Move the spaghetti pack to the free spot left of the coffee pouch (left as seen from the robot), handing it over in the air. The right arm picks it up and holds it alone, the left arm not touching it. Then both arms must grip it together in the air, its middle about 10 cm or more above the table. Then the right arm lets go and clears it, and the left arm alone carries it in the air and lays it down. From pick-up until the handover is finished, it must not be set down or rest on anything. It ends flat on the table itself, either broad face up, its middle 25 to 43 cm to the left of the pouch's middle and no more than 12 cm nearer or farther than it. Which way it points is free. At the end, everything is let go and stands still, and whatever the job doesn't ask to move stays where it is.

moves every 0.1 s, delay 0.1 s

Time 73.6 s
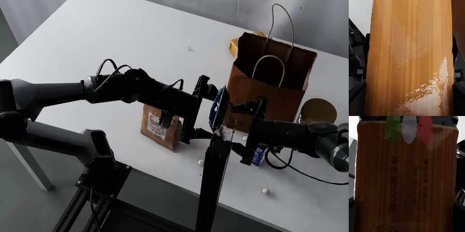C554 R530678372420539545469538413078 L530668368590542488529463588078

L499503500
L499502500
L499502500
L499502500
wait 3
R500500500500500500523
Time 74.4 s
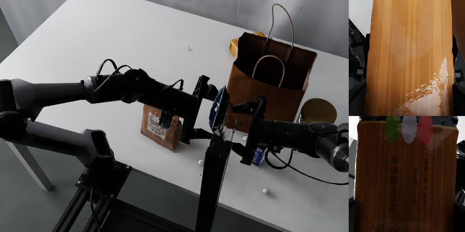C554 R530678372420539545469538413078 L530668368590542488529463588078

R500500500500500500523
R500500500500500500518
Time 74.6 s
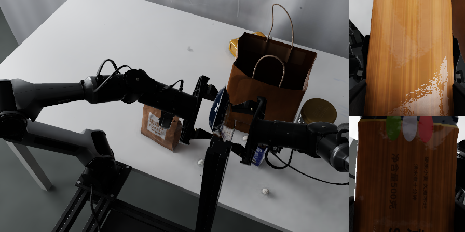C554 R529677371419538545470538413090 L529670368589545488530464588078

R502506501 L503491500
R504507503 L504483499499500495490
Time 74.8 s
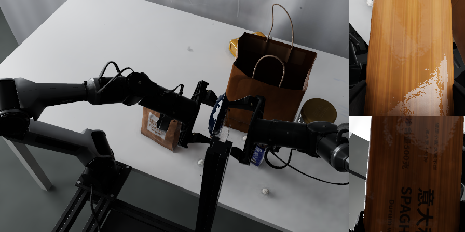C554 R528675371418537544470539413099 L529674368587548488532465588078

R504507503 L504484499500500495490
R504507503 L504485500500500496490
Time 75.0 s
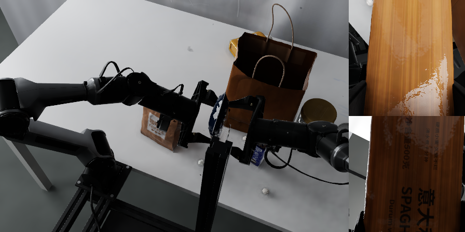C554 R528675371418537544470538413099 L529673368587547488531465588078

R511503499 L503488500500500497490
R517497494500500499500 L501492499
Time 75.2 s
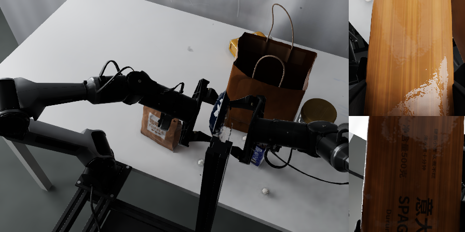C554 R529675371419537545469538413099 L530672368588546488531464588078

R522491489 L500496499
R524487485
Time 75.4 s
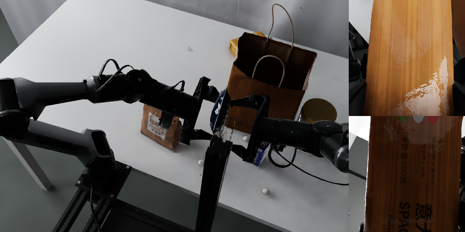C554 R532674371419537546468539414099 L530670369589545488530463588078

R522483483 L490496503498499500490
R519480481498497500500 L481491507498497500490
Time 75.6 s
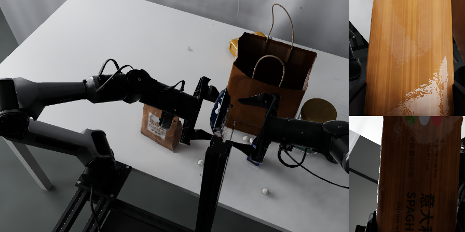C554 R537670370420536548467539414099 L530669368589544488530464588078

R514478483498497499500 L474490517498492501490
R510478485498497499500 L471493525499489503490
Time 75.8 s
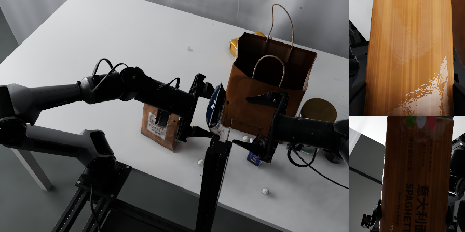C554 R540666368419536547467539414099 L525667370589543489528466590078

R505487489498498499500 L477493534503489504490
R502496492498498499500 L484491540508490505490
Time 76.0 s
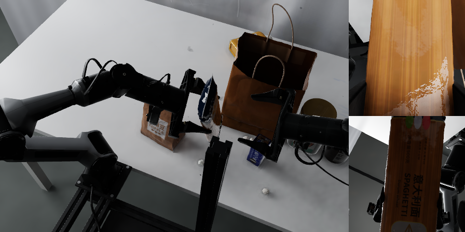C554 R541663367419536547467539414099 L522666373589545493523467592078

R500502494498498499500 L491489543513494505490
R500504495 L494490545517496506490
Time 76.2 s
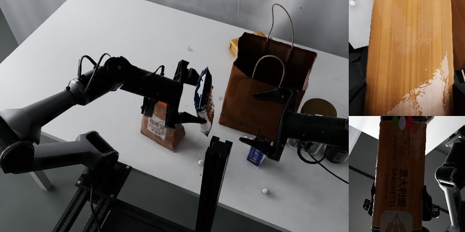C554 R542662366419536547467538414099 L519663381588547502518461590078

R500503496 L495494546518498507490
R500503496 L495498548518499509490
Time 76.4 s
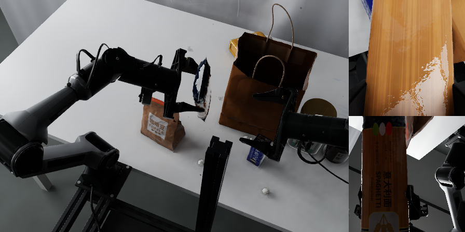C554 R542662366419537546467538413099 L518661388587549508519453586078

R499503497 L491502548518500511490
R500502498 L488504547518501512490
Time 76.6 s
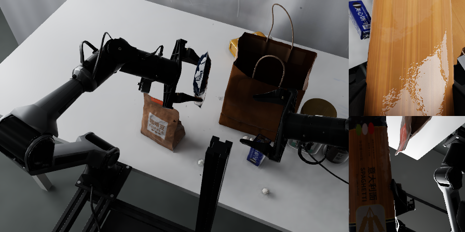C554 R542662365419537545468538413099 L517661396584553512522446581078

L483507544517502513490
L479510542516502513490
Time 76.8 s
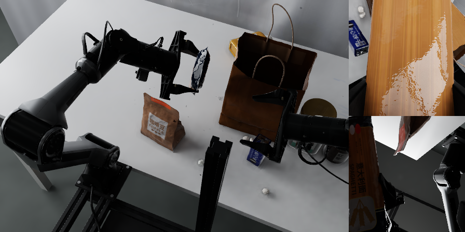C554 R542662365419537545469538413099 L515661402581557517526440576078

L474514539515502514490
L471516536514503515490
